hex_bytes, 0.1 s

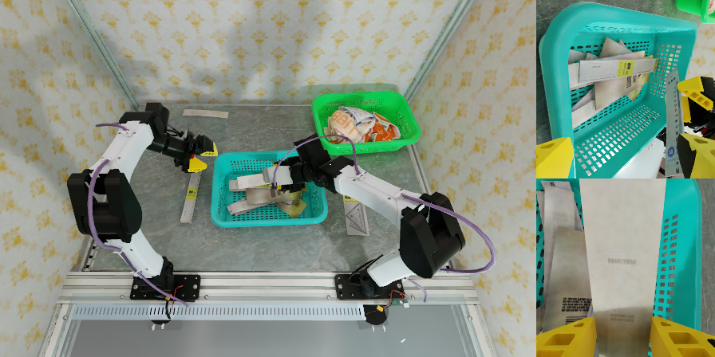R 30 720 417, -63 72 30, -17 -50 85, 34. L -180 678 454, 76 64 6, 63 -76 16, 65. Camera 855, 0 87 50, 100 0 0

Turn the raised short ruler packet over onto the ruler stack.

7F583F7FC7738967DDB0E7FC88F84D76D77E7954DC
